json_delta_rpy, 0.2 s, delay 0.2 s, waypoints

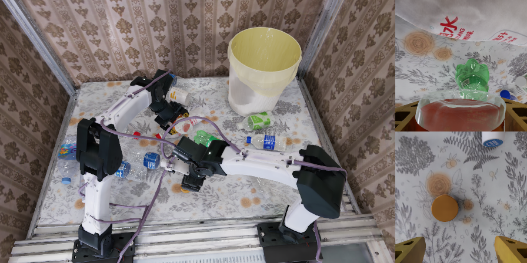R 194 9 104, 20 30 -93, 95 -29 11, 59. L 401 39 117, -1 -44 -90, 67 -67 31, 54. Camera -117 -11 860, 54 -2 -84, -7 -100 -2

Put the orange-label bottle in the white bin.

{"right": {"position": {"x": 29.9, "y": -2.0, "z": 40.0}, "rotation": {"roll": 18.1, "pitch": -8.3, "yaw": -13.7}, "grip": 0.69}, "left": {"position": {"x": -1.0, "y": -0.2, "z": 0.2}, "rotation": {"roll": -0.6, "pitch": 0.3, "yaw": 0.5}, "grip": 0.15}}
